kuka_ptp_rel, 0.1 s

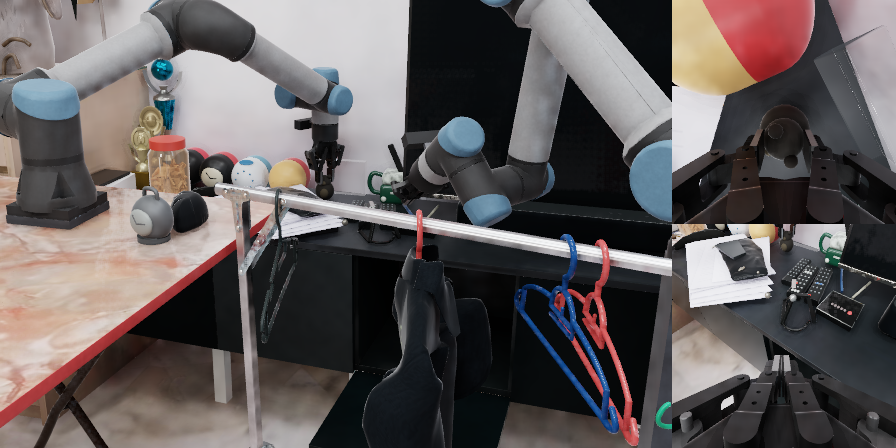R joints -123 -41 123 -222 -107 14, 288 -48 739, 64 45 -62, 57 -82 0, 1. L joints -211 -21 51 -120 -90 -91, 783 284 633, 0 1 -100, 87 -50 0, 33. Camera -1286 -336 1213, 91 26 -32, 27 -96 0

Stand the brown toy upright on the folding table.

R: GRIP(0.2)
L: PTP_REL {A1 0.00, A2 -0.03, A3 0.20, A4 -0.13, A5 -0.02, A6 0.00}
L: GRIP(0.3)
